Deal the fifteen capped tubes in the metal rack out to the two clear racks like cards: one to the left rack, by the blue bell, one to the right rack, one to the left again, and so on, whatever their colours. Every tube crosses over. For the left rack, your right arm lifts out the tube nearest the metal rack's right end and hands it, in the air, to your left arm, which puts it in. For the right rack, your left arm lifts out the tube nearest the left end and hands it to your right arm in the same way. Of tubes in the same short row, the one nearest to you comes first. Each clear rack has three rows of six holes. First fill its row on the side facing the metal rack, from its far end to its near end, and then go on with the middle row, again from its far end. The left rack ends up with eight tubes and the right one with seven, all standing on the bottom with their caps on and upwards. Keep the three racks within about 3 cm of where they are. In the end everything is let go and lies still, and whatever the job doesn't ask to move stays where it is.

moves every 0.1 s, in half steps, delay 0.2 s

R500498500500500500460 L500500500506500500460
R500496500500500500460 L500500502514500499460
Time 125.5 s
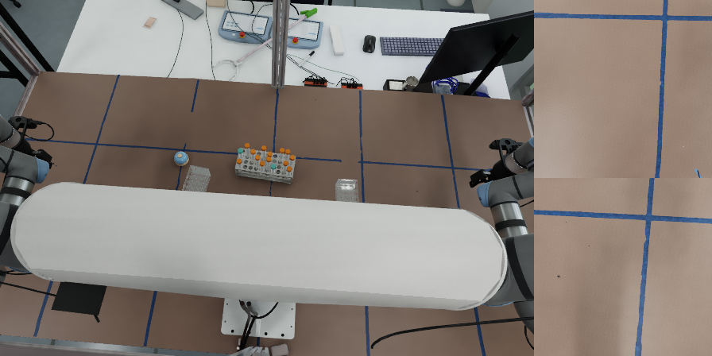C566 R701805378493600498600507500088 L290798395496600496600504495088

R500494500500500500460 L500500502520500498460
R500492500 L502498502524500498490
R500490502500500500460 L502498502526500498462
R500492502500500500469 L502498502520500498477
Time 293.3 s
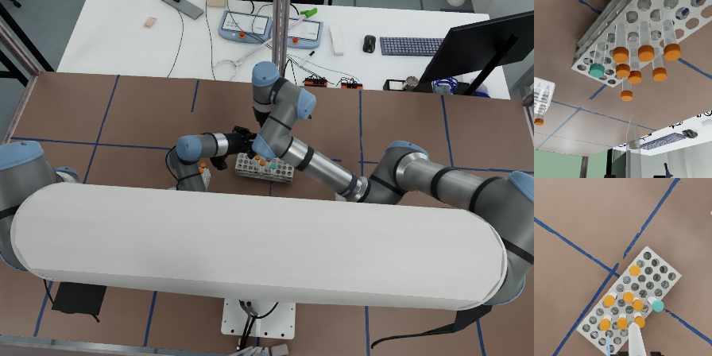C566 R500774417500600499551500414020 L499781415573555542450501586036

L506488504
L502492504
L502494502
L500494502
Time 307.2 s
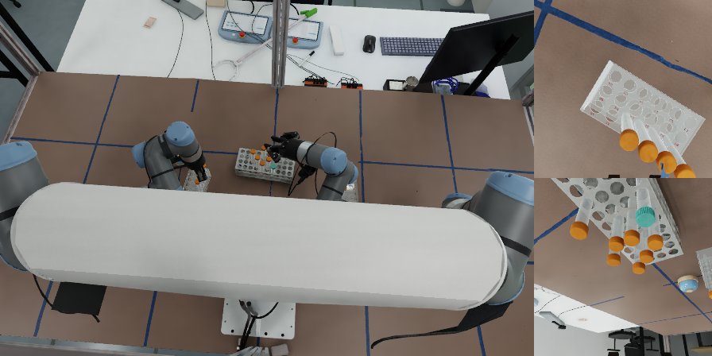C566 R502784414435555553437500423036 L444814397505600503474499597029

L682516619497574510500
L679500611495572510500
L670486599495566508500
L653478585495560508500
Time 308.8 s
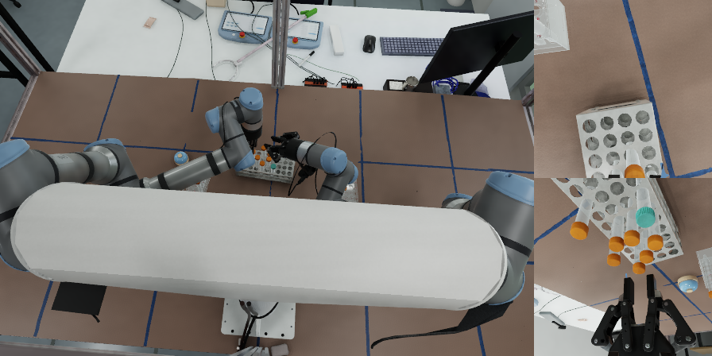C566 R502784414435555553437500423036 L488814424498600497534503594029

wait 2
L500506498
L500510498
L500514500
L502518500
L500520498500500502500
L500518498
L500518498
L502516498
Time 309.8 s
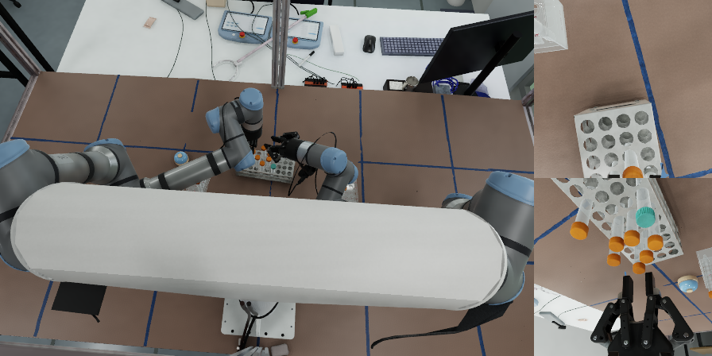C566 R502784414435555553437500423036 L488816424498600497533503594029

L502514498
L502512498
L502512496
L502510496
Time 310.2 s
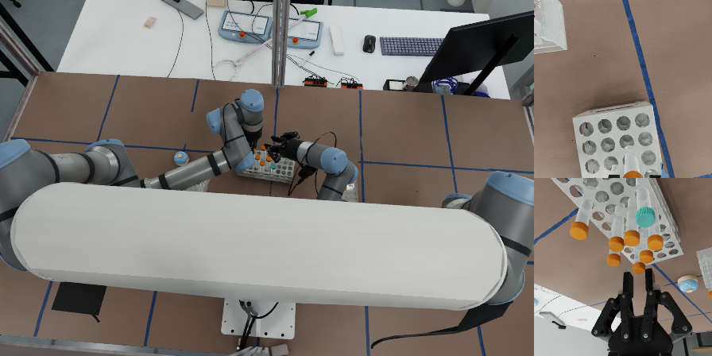C566 R502784414435555553437500423036 L488818424497600497533503594029

L502512496
L500512498
L500512498
L498512498
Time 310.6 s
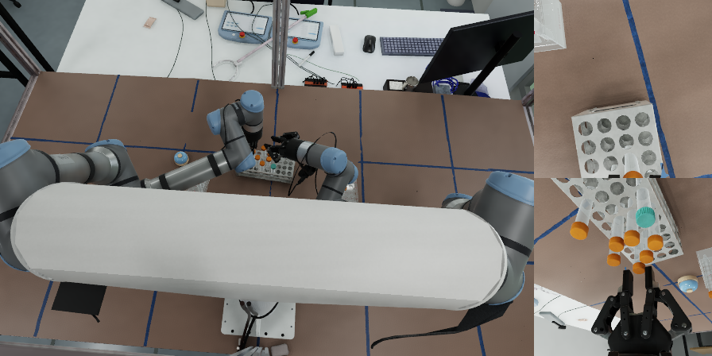C566 R502784414435555553437500423036 L488818424497600498533503594029

L498514496
L498514496
L498514496
L500512498
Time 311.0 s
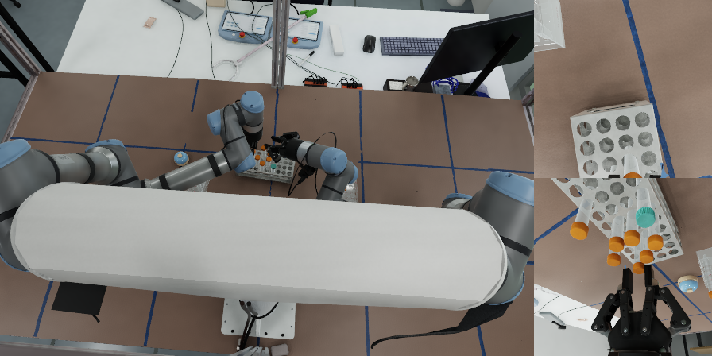C566 R502784414435555553437500423036 L488819424498600498533503594029

L500508498
L500506498
L500506498
L500504496
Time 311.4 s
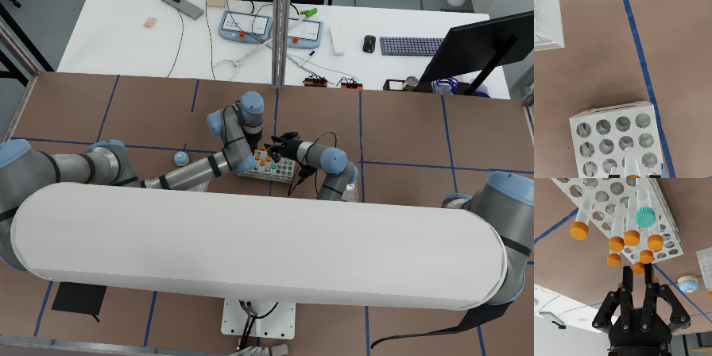C566 R502784414435555553437500423036 L488820424497600497533503594029

L500504496
L500504498
hold
hold
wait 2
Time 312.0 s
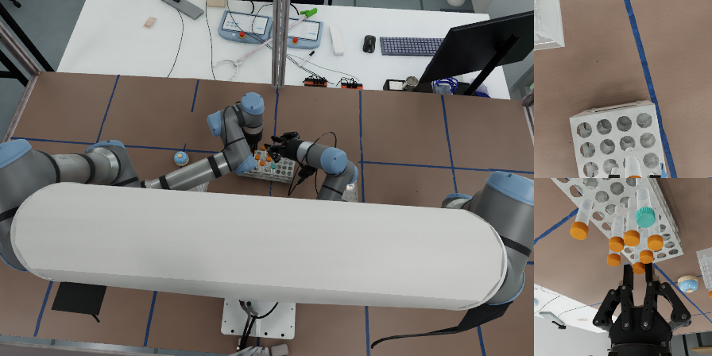C566 R502784414435555553437500423036 L488821423497600497533503594029

L498498500500500500471
L500498500500500500471
L498496500500500500471
L500492502
L498480502500500500480
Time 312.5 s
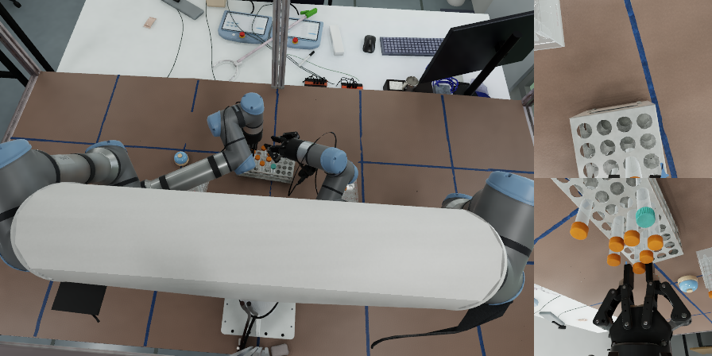C566 R502784414435555553437500423036 L488821423497600497533503594021

L498470504500500500480
L498460504502500498480
L500452504
L502448502
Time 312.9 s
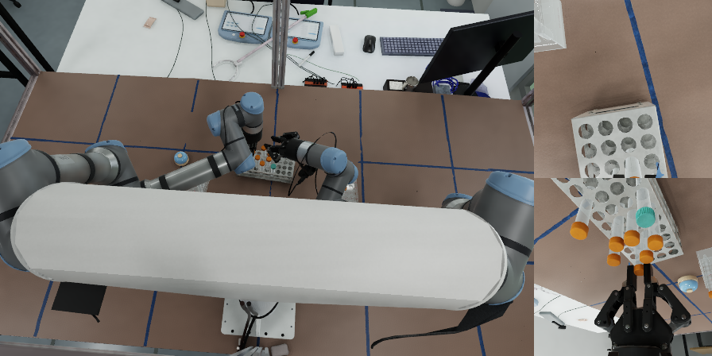C566 R502784414435555553437500423036 L487819423497600497533504594021

L502448502502502496490
L500448502
L502448502504502496490
L500448500
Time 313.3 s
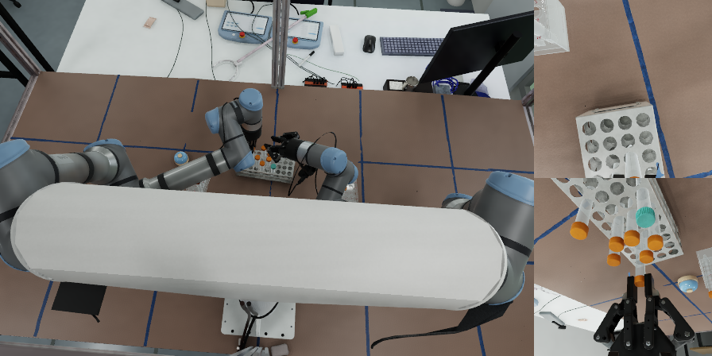C566 R502784414435555553437500423036 L487814424498600498534503594021

L500448500
L498448500
L498448502
L500448502
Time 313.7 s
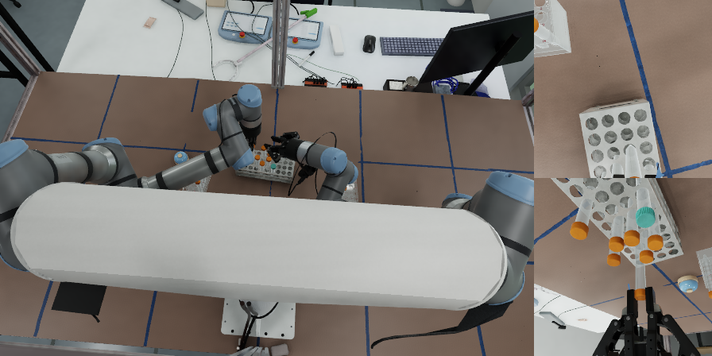C566 R502784414435555553437500423036 L487808423499600499534501594021

L502446502
L502446502
L502446502
L502458502
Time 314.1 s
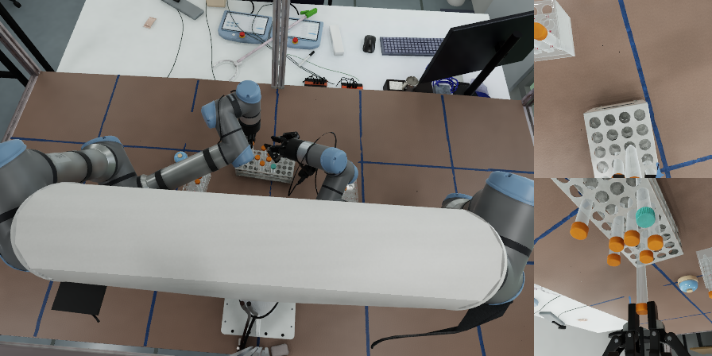C566 R502784414435555553437500423036 L487802423499600499534501594021

L504470502
L504480502
L504486502
L504490502
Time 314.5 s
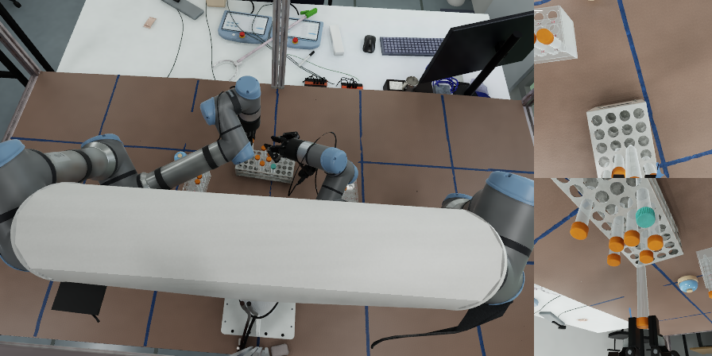C566 R502784414435555553437500423036 L487798424499600499534501594021

L502492502
L502494500
L502496500
hold
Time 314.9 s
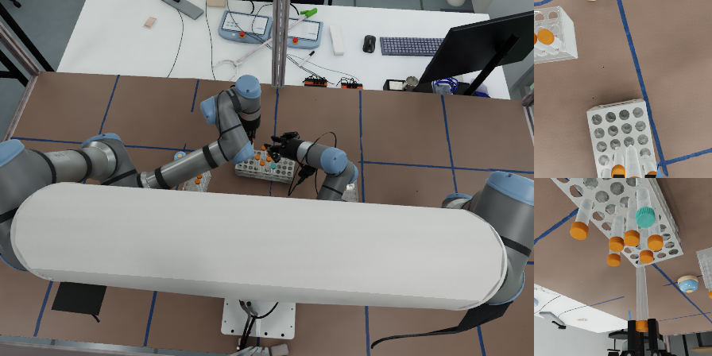C566 R502784414435555553437500423036 L487798424499600499534501594021

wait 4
L508486497500504498490
L531452488500520498490
L558406474500538498490
L579364462500556500490
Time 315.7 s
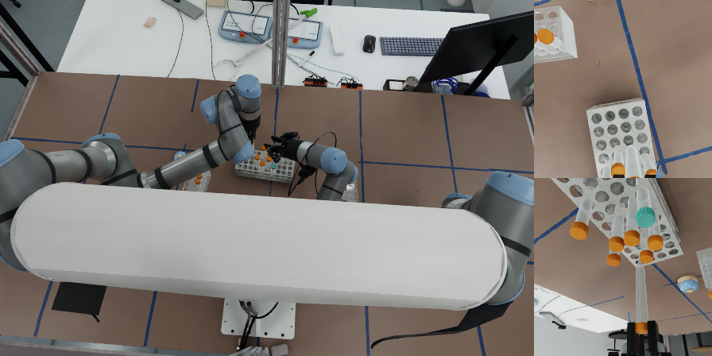C566 R502784414435555553437500423036 L488796423500600499535501594021

L585348453500562500490
L573364456500556500490
L550402468500540500490
L529438480500524500490
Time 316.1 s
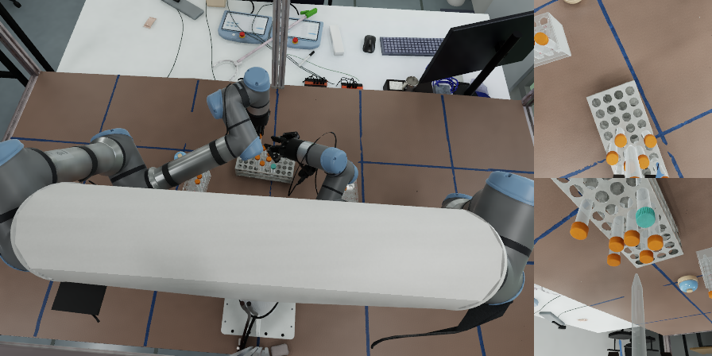C566 R502784414435555553437500423036 L497781419500600499555501583021

L513466489500514500490
L506484496500506500490
L502492498
hold
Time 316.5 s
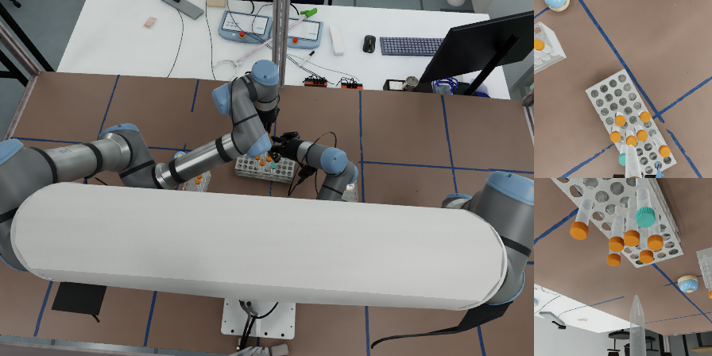C566 R502784414435555553437500423036 L500774416500600499563501577020

hold
hold
hold
hold
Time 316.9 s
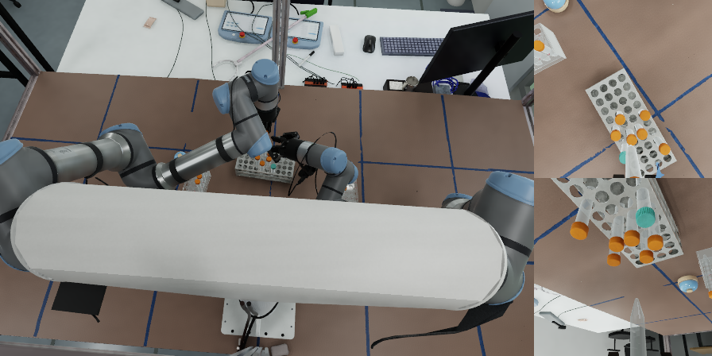C566 R502784414435555553437500423036 L501773416500600499564501577020

R494492504
R489482509
R483474513
R479466518
R479468518
R485476513
R491484509
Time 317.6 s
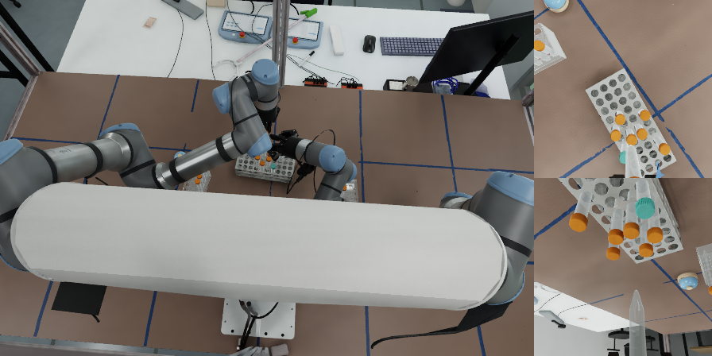C566 R500781415435555553437500423036 L501773416500600499564500577020

R494490506
R498494504
R498496502
hold
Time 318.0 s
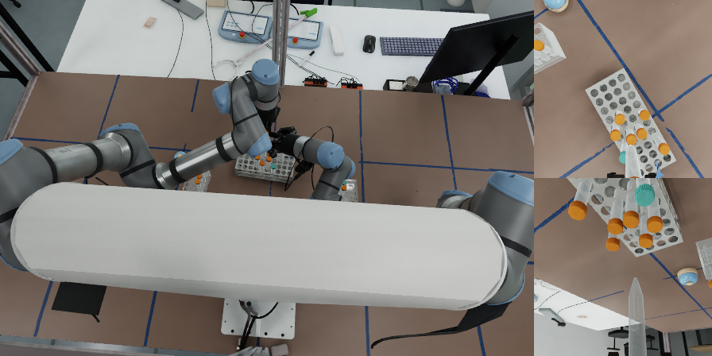C566 R499780416435555553437500423036 L501773416500600499564500577020

hold
hold
hold
R500500500500500502464
R500502500500500502464
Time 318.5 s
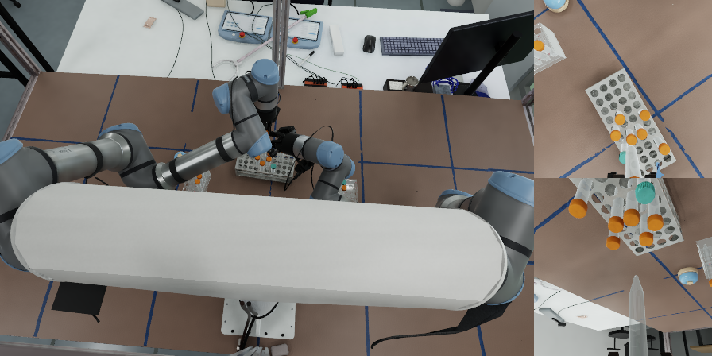C566 R499779417435555553437500423036 L501773416500600499564500577020

R500500500500500502464
hold
R502502500500500500473
R502502500500500500485
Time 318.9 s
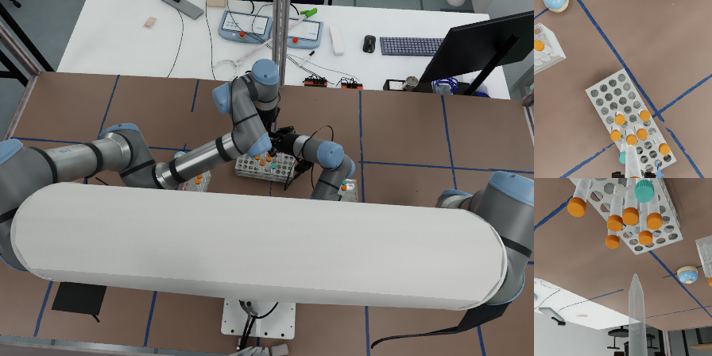C566 R499779417435554553437500423015 L501773416500600499564500577020

R502502500500500500485
R502502500500500500485
L500500500500500500516
L500500500500500500516
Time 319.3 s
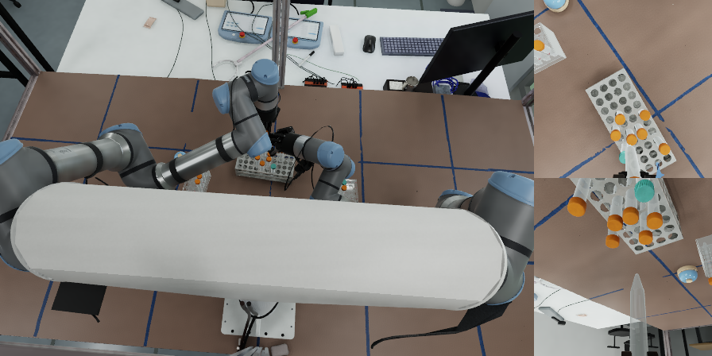C566 R499779417435554553437499423015 L501773416500600499564500577020

L498488502500500500516
L496478504500500500516
L496478504500500500511
L498478502
